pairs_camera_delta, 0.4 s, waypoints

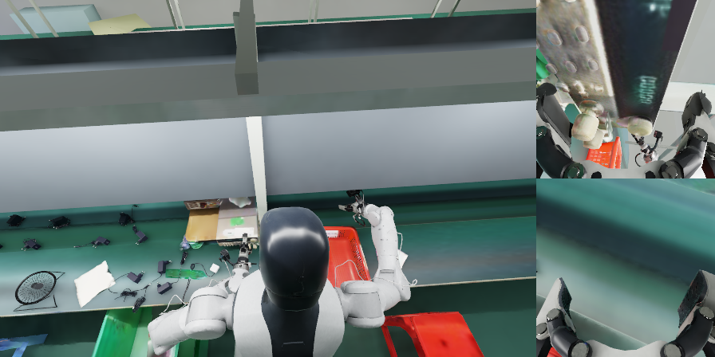R 474 143 1272, -34 -19 92, 90 -34 26, 120. L -117 331 1152, 8 -70 71, -2 -71 -70, 118. Camera 1258, -3 -62 -79

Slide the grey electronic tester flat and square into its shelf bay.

L: position x=-7 y=-24 z=+2 rotation rx=+2.2 ry=-0.7 rz=-0.8 grip=-3
